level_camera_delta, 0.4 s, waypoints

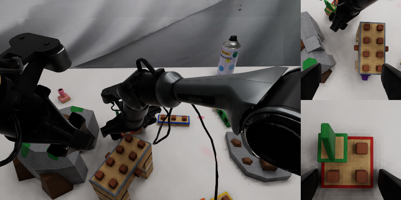R -77 451 366, -17 94 31, 88 0 48, 75. L -144 243 197, 23 90 37, 88 -3 -47, 75. Camera 471, -3 68 73, 100 5 0

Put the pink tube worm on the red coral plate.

R499497500500500500501 L500500500500500500498
